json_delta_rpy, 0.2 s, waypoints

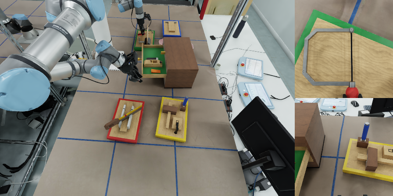R 344 -471 276, 62 4 -79, 7 -100 0, 37. L 297 339 86, 12 1 -99, 36 -93 4, 20. Camera 415 -1131 1006, -2 57 -82, 100 5 1

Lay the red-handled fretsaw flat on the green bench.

{"right": {"position": {"x": 0.0, "y": 0.2, "z": 0.1}, "grip": 0.41}, "left": {"position": {"x": -1.4, "y": 0.4, "z": -2.6}, "rotation": {"roll": 0.1, "pitch": 0.1, "yaw": -0.1}, "grip": 0.00}}
